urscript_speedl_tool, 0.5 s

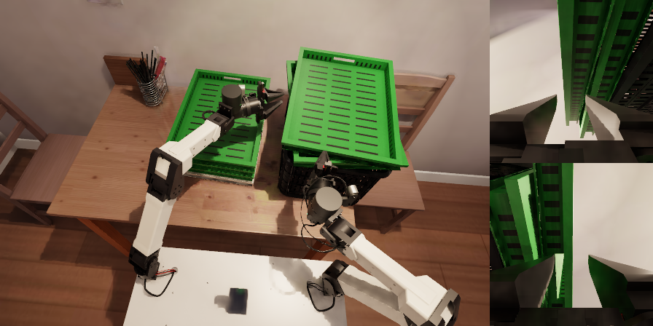R 233 660 446, 21 1 98, 0 -100 1, 37. L 131 670 693, 93 2 37, -1 100 -2, 36. Camera 1004, 1 84 54, 100 -2 0

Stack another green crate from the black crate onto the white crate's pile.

speedl(in_tool([-0.002, -0.001, 0.000, 0.00, 0.00, 0.00]), a=5) # right
rq_move(147) # right
speedl(in_tool([0.001, 0.000, 0.003, 0.00, 0.00, 0.00]), a=5) # left
rq_move(147) # left
